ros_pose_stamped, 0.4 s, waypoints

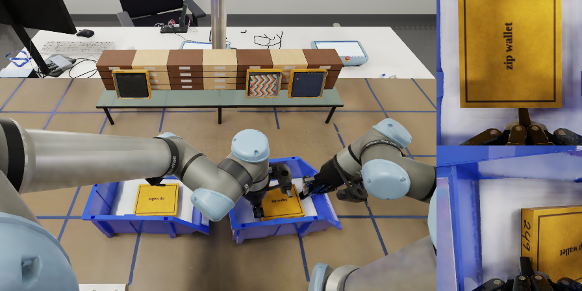R 355 -263 63, -5 44 -89, -10 89 45, 0. L 318 -113 62, 1 -16 -99, -99 -11 1, 0. Camera 0 0 759, 62 0 -78, 0 -100 0
right_pose: {position: {x: 0.3554, y: -0.2626, z: 0.0634}, orientation: {x: 0.053, y: -0.972, z: -0.229, w: 0.012}}
right_gripper: {position: 0.0000}
left_pose: {position: {x: 0.3180, y: -0.1131, z: 0.0621}, orientation: {x: 0.742, y: -0.665, z: 0.057, w: 0.054}}
left_gripper: {position: 0.0000}

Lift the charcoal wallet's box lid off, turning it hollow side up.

right_pose: {position: {x: 0.3539, y: -0.2621, z: 0.1016}, orientation: {x: 0.053, y: -0.971, z: -0.231, w: 0.014}}
left_pose: {position: {x: 0.3181, y: -0.1124, z: 0.1017}, orientation: {x: 0.736, y: -0.672, z: 0.060, w: 0.056}}
